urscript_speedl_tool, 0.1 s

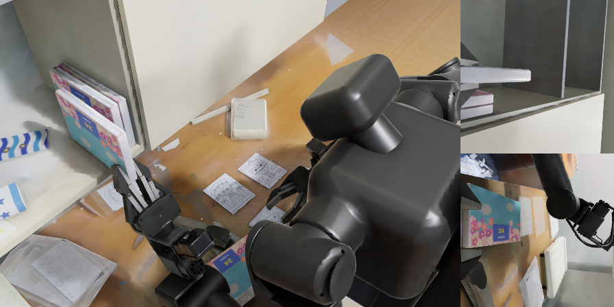R 116 845 615, -74 29 -61, -63 0 77, 45. L -180 549 489, -43 -82 38, 67 -1 74, 18. Camera 986, 0 72 69, 100 0 0

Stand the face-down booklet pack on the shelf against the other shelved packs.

speedl(in_tool([0.000, 0.000, 0.000, 0.00, 0.00, 0.00]), a=5) # right
rq_move(144) # right
speedl(in_tool([-0.046, 0.034, 0.008, 0.08, -0.01, 0.09]), a=5) # left
rq_move(255) # left
